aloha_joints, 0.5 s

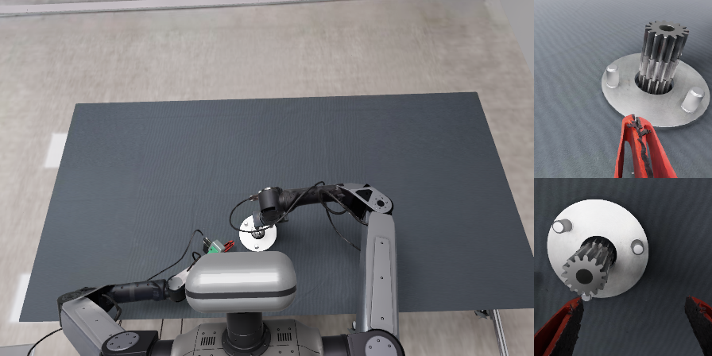R joints 28 161 -66 -18 -92 87, 375 -51 129, 6 2 -100, 17 -99 -1, 65. L joints 17 132 -51 128 39 -79, 324 86 52, 65 -68 -35, -72 -70 1, 0. Camera 74 -44 1205, 40 0 -92, -3 -100 -1
[0.300, 2.299, -0.896, 2.234, 0.685, -1.372, 0.00, 0.494, 2.810, -1.148, -0.305, -1.598, 1.516, 0.67]

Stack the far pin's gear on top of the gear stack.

[0.300, 2.299, -0.896, 2.234, 0.685, -1.372, 0.42, 0.499, 2.802, -1.138, -0.300, -1.595, 1.520, 0.68]
